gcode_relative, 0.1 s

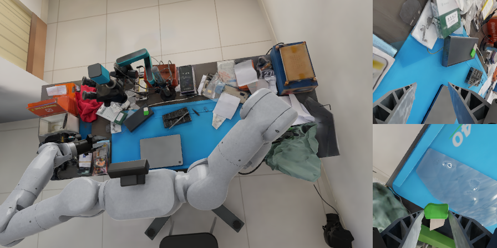R 138 -430 67, 21 -27 -94, 79 61 0, 28. L 265 319 101, 30 -61 -74, 47 -58 67, 39. Camera 15 -232 1143, 26 10 -96, -11 -98 -14

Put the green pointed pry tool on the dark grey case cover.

T1 G91 G1 X4.1 Y1.0 Z0.2 A0.0 B-0.1 C0.6 S17.7
T2 G91 G1 X0.0 Y0.0 Z0.0 A0.0 B0.0 C0.0 S39.2
